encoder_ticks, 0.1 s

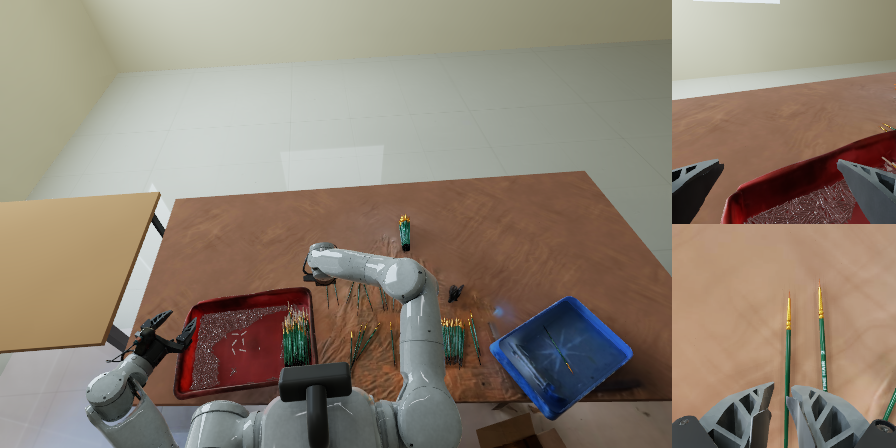R joints -170 80 144 -71 168 25 -48, 529 -19 46, 26 1 -96, 3 -100 0, 15. L joints 106 -70 -148 -118 -11 38 -73, 357 409 217, 89 -35 -28, -37 -93 -1, 79. Camera -120 -42 1152, 65 -3 -76, -8 -100 -3
113,2955,3689,1236,3964,2330,1496,15,3252,1255,361,704,1926,2479,1218,79

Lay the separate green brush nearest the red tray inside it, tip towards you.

111,2956,3688,1237,3963,2331,1497,16,3252,1255,361,704,1926,2479,1218,79
